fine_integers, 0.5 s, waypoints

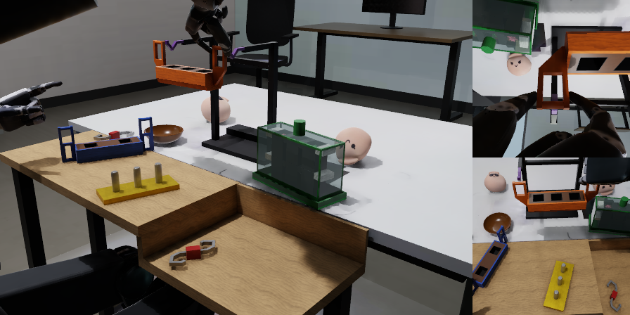R 529 -90 279, 64 -1 -77, -1 100 -3, 34, tips -3 93 169, -5 145 185, -15 93 120, -33 96 122, -55 97 119. L 320 254 167, 38 -91 14, 84 40 36, 90, tips -3 89 162, -3 198 157, 8 104 106, 27 105 107, 46 109 110. Camera -155 -801 418, 67 66 -34, 70 -72 -1
52859,-8990,27890,-283,24422,-254,3396,-301,9268,16900,-450,14458,18543,-1546,9283,11966,-3330,9556,12206,-5471,9654,11944,31954,25446,16713,10231,10409,-6590,9000,-273,8893,16159,-349,19769,15678,836,10378,10618,2710,10489,10687,4571,10938,10960

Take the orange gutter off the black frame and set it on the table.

51262,-8721,29113,-177,24178,-25,23,-299,9268,16901,-447,14415,18537,-1546,9283,11966,-3330,9556,12206,-5471,9654,11943,31955,25447,16710,10231,10410,-6590,9000,-271,8892,16159,-349,19769,15677,836,10377,10618,2710,10489,10687,4571,10938,10960
